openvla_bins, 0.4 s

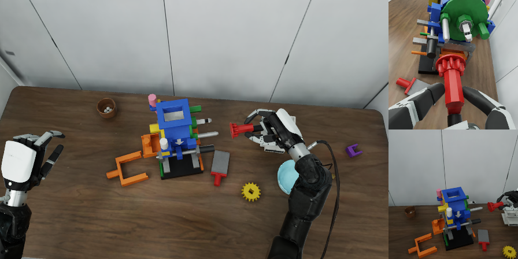R 153 -4 916, -84 15 53, -7 -98 17, 21, tips -2 135 179, -6 174 176, -16 123 108, -30 128 112, -51 130 118. L -350 32 827, 51 -30 81, 31 -81 -49, 21, tips 45 141 167, 43 180 163, 39 129 100, 54 131 101, 76 130 103. Camera 1005, 0 -44 -90

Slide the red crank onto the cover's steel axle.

120 131 122 130 116 129 0 128 128 128 128 128 128 128 128 128 128 128 128 128 128 128 128 128 128 128 128 128 64 128 128 128 128 128 128 128 128 128 128 128 128 128 128 128
